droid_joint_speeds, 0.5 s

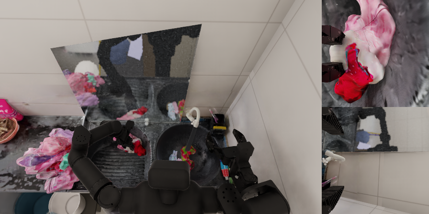R joints -90 -160 12 -158 -168 32 -8, 268 -232 481, 95 12 -28, 13 -99 1, 105. L joints 94 134 66 -85 125 52 28, 402 243 -108, -2 -8 -100, -31 -95 8, 30. Camera -102 47 1264, 53 -2 -85, -1 -100 2

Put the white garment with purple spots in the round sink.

[0.00, 0.00, 0.00, 0.00, 0.00, 0.00, 0.00, 0.00, -0.24, -0.19, 0.05, -0.26, 0.31, 0.12, 0.27, 0.99]
